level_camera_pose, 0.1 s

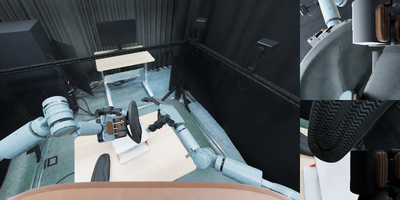R -7 505 402, -75 65 -14, 14 -4 -99, 137, tips -79 -44 123, -121 -197 98, -96 -210 94, -14 -82 62, 5 -92 53. L -102 468 393, 93 -33 18, 29 94 20, 16, tips -67 77 104, -69 107 104, -42 105 96, -12 82 61, 8 92 53. Base. Camera 978, 0 68 73, 100 1 0
R498626350425565486514496401137t500500500i500500500m500500500r500500500l500500500 L474617348593467518529594520016t500500500i500500500m500500500r500500500l500500500 B500500500

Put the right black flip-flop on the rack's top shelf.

R499626350425565486514496401138 L474617348593467518529593520000
